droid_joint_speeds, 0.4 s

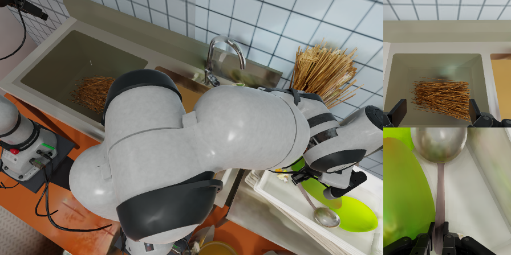R joints -48 -3 0 -134 -5 124 79, 300 -660 449, -14 3 -99, -82 56 13, 16. L joints 4 -63 8 -160 3 124 8, 348 360 651, 48 -2 -88, -1 -100 2, 90. Camera -29 -447 1208, 39 21 -90, 47 -88 0

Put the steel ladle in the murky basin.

[0.00, -0.01, 0.00, 0.01, 0.00, -0.02, 0.00, 1.00, 0.00, 0.00, 0.00, 0.00, 0.00, 0.00, 0.00, 0.00]
